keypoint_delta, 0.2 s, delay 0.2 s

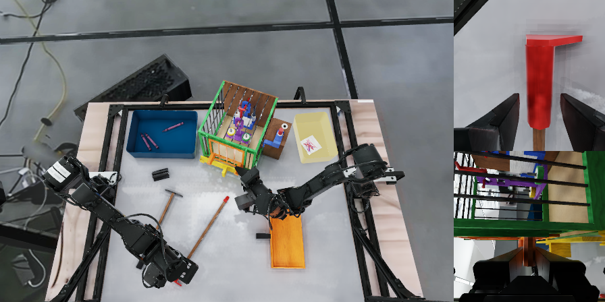R 28 902 323, -63 15 76, 16 98 -7, 17. L -162 987 25, 29 92 -26, -80 38 46, 33. Camera 1026, -1 92 40, 100 1 0

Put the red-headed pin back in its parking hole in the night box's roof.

R510499488498483501503518499 L494480505495501503502498499
